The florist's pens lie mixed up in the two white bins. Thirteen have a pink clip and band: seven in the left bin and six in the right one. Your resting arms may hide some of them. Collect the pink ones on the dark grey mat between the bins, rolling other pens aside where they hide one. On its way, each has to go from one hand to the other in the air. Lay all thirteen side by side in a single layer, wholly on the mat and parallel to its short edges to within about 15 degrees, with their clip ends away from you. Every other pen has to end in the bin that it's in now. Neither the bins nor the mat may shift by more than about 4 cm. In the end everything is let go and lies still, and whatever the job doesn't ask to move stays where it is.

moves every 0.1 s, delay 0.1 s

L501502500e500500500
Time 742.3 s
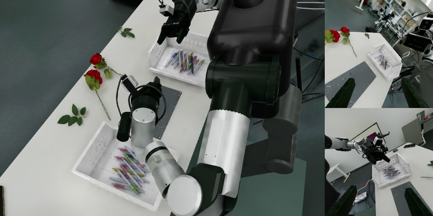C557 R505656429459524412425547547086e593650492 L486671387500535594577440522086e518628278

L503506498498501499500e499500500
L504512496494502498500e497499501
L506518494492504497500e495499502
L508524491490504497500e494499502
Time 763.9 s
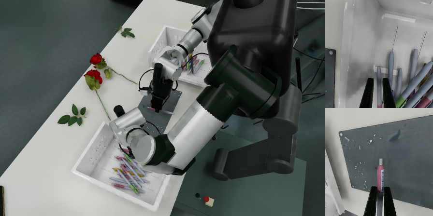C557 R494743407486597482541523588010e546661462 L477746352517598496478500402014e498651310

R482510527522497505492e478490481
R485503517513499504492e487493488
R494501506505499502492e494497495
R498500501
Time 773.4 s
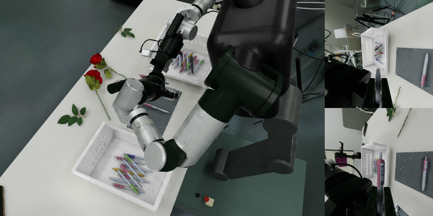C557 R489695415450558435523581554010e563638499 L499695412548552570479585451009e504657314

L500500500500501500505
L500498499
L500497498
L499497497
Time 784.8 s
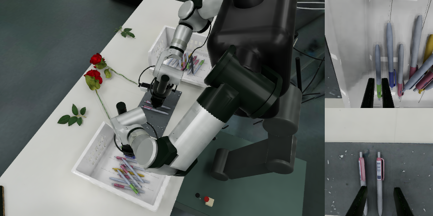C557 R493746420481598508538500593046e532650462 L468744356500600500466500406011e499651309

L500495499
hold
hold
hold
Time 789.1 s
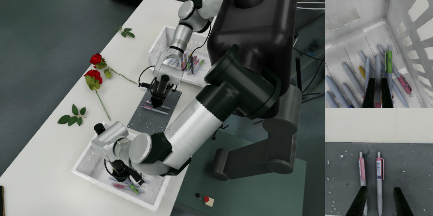C557 R493746420481598508538500593046e532650462 L468743324523594475427500432010e495646309

L501499498
L501499499
hold
hold
hold
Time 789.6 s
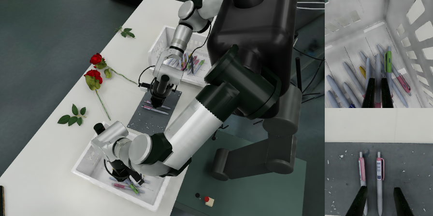C557 R493746420481598508538500593046e533650463 L468743324524594475427500432010e495646309

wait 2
R503499496496500499500e503501504
R509495485486501497500e511503517
R514485475474503497500e523504532
R510467473465504500500e535503544
R498446482462505507500e545499550
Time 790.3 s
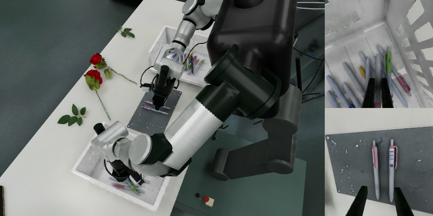C557 R496743414483598487539518590046e537651469 L468743324524594475427500432010e495646309

R486428497465507515500e550493550
R482418512471506519500e551487546
R484419520478505521500e546483537
R488433521485505518500e537483527
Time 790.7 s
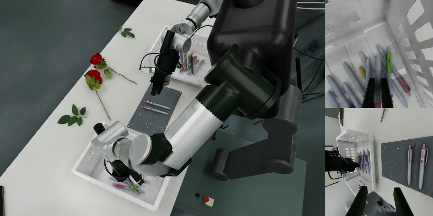C557 R491709410461570441532571563046e557648490 L468743324524594475427500432010e495646308

R496459514492502511500e523489516
R499485506497501504500e510495506
R501498502
hold
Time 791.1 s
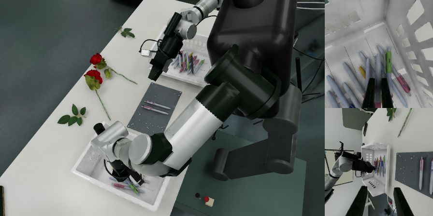C557 R488695415450558435523581554046e566644496 L468743324524594475427500432010e495646309

hold
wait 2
L501499512503498499491e500501502
L503495545510493497491e498505511
L507487588519487493491e495510524
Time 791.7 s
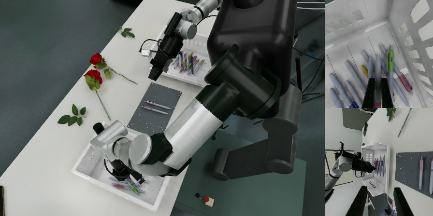C557 R488695415450557435523581554046e566644497 L469742328526594479429504429010e495646310

L510472623528484488491e493511536
L513453639533484483491e493511543
L516434640535486479491e494509546
L519420628534489478491e496506545
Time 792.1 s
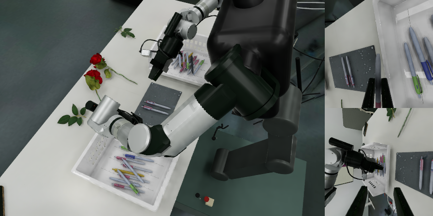C557 R488695415450557435523581554046e566644497 L475727378546585525453548426010e493650324

L519417604531493479491e499504540
L516428573525497483491e500502532
L509454541515498489491e500501520
L503482516505499496491e500500509
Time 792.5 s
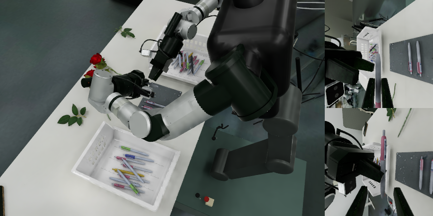C557 R488695415450557435523581554046e566644497 L482697416562552558478583449010e492652338

L500497504
L500500502
L500500502
hold
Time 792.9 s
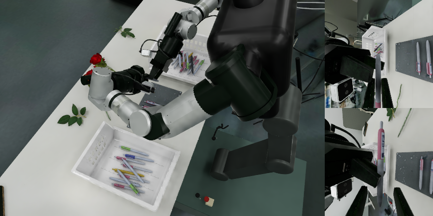C557 R488695415450557435523581554046e566644497 L482694418563550560480585451010e492652340

hold
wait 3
R499500499500500500468
R499500499500500500468
R499500499500500500468
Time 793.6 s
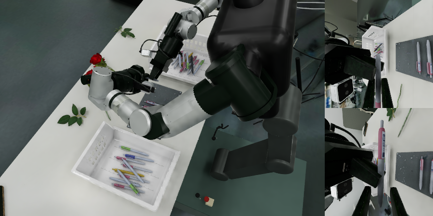C557 R488695415450557435523581554025e566644497 L482694418563550560480585451010e492652340

R499500500501500500483
R499500499500500501492
R499499500500500501492
R499499500500500500492
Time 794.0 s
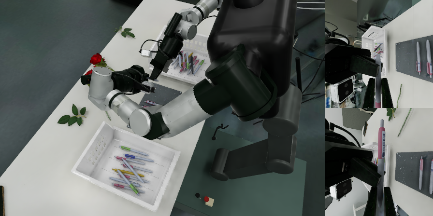C557 R489695415450558435523581554010e566644496 L482694418563550560480585451010e492652340

L501499500500500500514
L501499500500500500508
L500499498
L499499496
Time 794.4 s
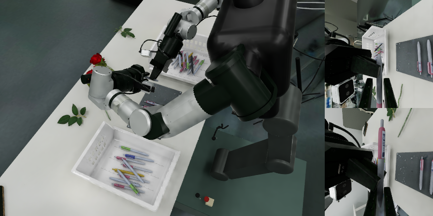C557 R488695415450558435523581554010e566644496 L483694419563550560479585451018e492652340

L498498496
L498497496
L498497496
L499498496
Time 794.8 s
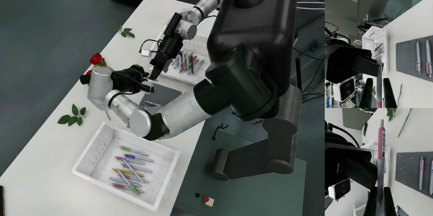C557 R488695415450558435523581554010e566644496 L482693418563550560480585451018e492652339

L499498496
L499498496e496495494
L498498496e495495494
L498499496
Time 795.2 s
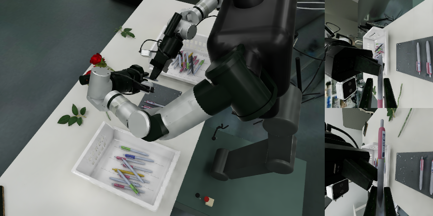C557 R488695415450558435523581554010e566644496 L482692417563549560480585451018e491651337

L498498497
L498498497
L499498497
L499497497
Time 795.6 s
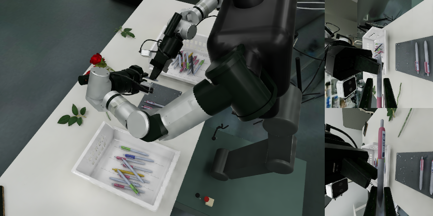C557 R488695415450558435523581554010e566644496 L481692416563550560480585451018e490651337

L499498497
L499500498
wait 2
L497507494498500502500e500500496
L491527481492498508500e500499487
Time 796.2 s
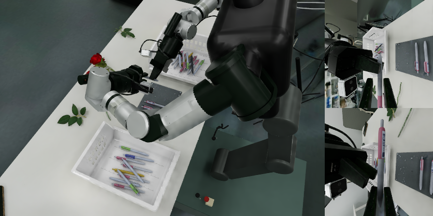C557 R488695415450558435523581554010e566644496 L481691415562550560479584451017e490650335

L482553461484496516500e502499474
L477571438477496522500e503497463
L475577418474499526500e505493456
L478574402474503527500e508490452
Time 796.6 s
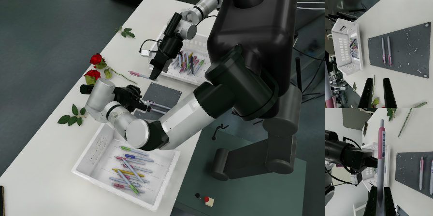C557 R488695415450558435523581554010e566644496 L472714396542578546462561430017e491649324

L484564393475507526500e510486451
L493550394478511523500e512483453
L501536403482514519500e512481458
L509524419486514513500e511481466
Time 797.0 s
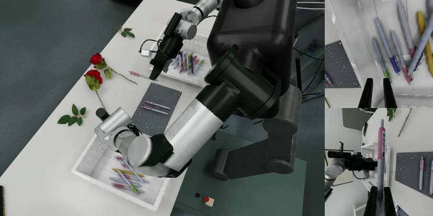C557 R488695415450558435523581554010e566644496 L465739353510599513438516423017e495643305

L512515439490512508500e509484475
L510508465495507504500e506490485
L505503487498503501500e502496494
L501500498
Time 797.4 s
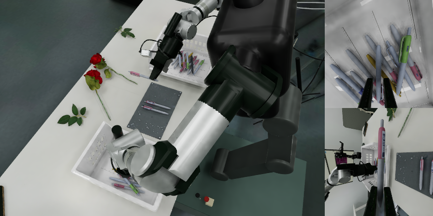C557 R488695415450558435523581554010e566644496 L468744332501600500427500432017e498638296

hold
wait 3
R503509497501500497492e497503497
R512533489505499490492e488509490
R524562481512497481492e476516480
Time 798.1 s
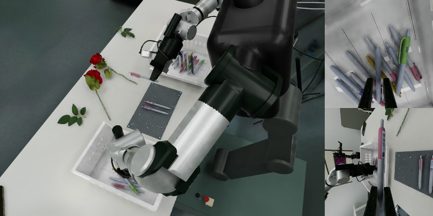C557 R489698414453561436527579556010e564645495 L468744332500600500427500432017e498638296

R534579480520496476492e465519470
R538583488527496477492e458517463
R534577502534496482492e457513458
R522562517537496490492e459508456
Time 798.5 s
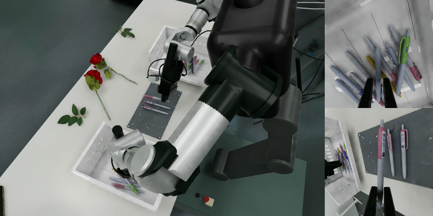C557 R504731411480590462546543578010e551651483 L468744332500600500426500432017e498638296

R507542525535497499492e465503459
R495523526529497504492e473500466
R492510516518497504492e484500478
R495503505507499502492e493500490
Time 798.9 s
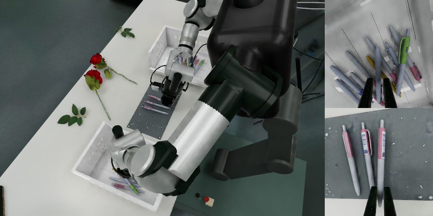C557 R506747421483598506545503589010e539653469 L468744332500600500426500432017e498638296

hold
hold
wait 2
R500504500 L500504500
R500506500 L500508500
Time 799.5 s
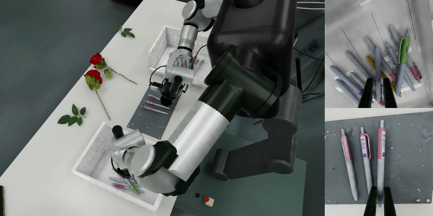C557 R505747421482598509545500589010e537653467 L468744331500600499426500432017e498638296

R501507500 L501509502
R501507500 L501508502
R501505500 L500506501
R501502499500499500514 L500503501501499500482
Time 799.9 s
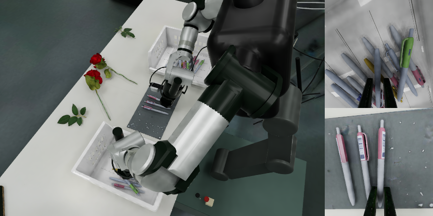C557 R505750422482598509545500589010e537653466 L468747331500600499426500432017e498640297

R501501499500499500506 L501501502501499500482
L501501502501500500491
L501501501501500500491
L501501501500499500491
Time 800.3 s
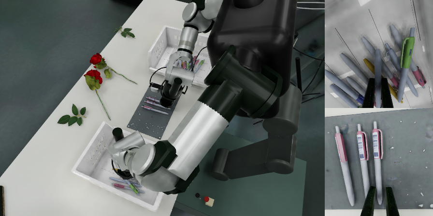C557 R505750422482598510545500589016e538654465 L468748331500600500426500432010e498640297

hold
hold
R500497500 L501495501
R500493500 L501489501
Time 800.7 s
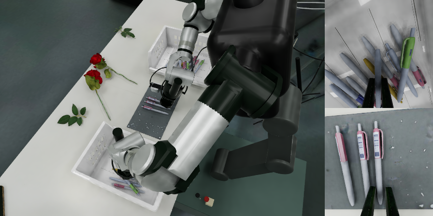C557 R506750421482598509544500590016e538654466 L468747332500600500427500432010e498640297

R499491500 L499485498
R499493500 L499489498
R499495500500501501531 L499495499
R499496500500501500531
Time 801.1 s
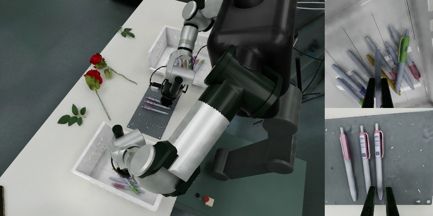C557 R506748421482598509544500590022e537653466 L468743332500600500427500432010e498637295

R499496500500500500518
R499495500
R499497500
R498498501
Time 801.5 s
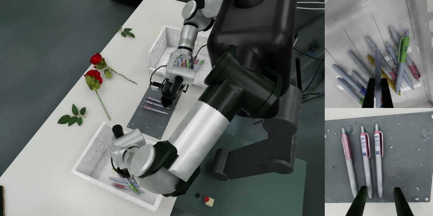C557 R506746421482598509544500590046e537652467 L468743332500600500427500432010e498637295

R498498501
R498498500
R499499500
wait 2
L501500502e501500500
L504501506500496500491e501503501
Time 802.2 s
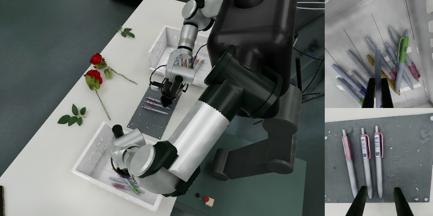C557 R506746421481598510545500590046e537652467 L468743332500600500427500432010e498637295

L508503511500492499491e502506503
L513505517501489499491e503510505
L514505520501486499491e504512506
L515504522500485499491e504513507
